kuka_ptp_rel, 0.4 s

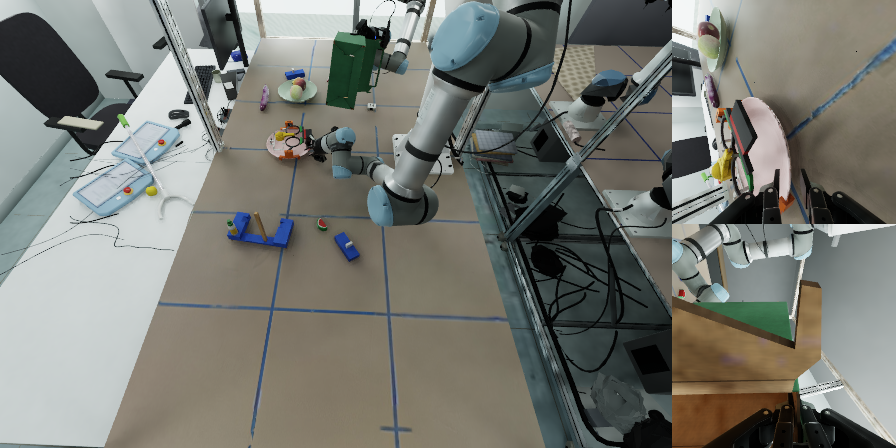R joints 18 -97 106 50 65 -83, 347 -310 400, 54 77 33, -13 -30 94, 4. L joints -27 -125 -74 -153 -81 55, 540 54 47, 56 -47 -68, -52 44 -73, 28. Camera 388 1115 996, 1 -56 -83, -100 -3 1

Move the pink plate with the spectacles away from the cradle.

R: GRIP(0.0)
L: PTP_REL {A1 -0.21, A2 -2.00, A3 3.73, A4 -1.77, A5 -0.27, A6 0.11}
L: GRIP(25.5)
